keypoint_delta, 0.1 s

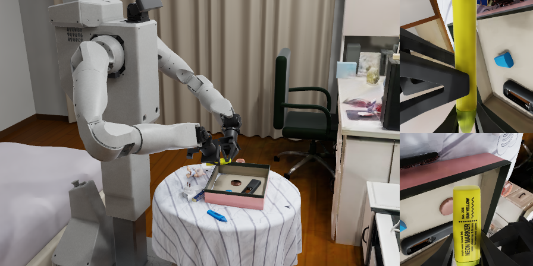R 75 759 1734, 41 75 51, 12 -60 79, 26. L 117 754 1725, -14 55 -82, 42 78 46, 15. Camera 888, 0 34 94, 100 0 0

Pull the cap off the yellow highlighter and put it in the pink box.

R488505504504483522497514480 L507497496493488494506512507
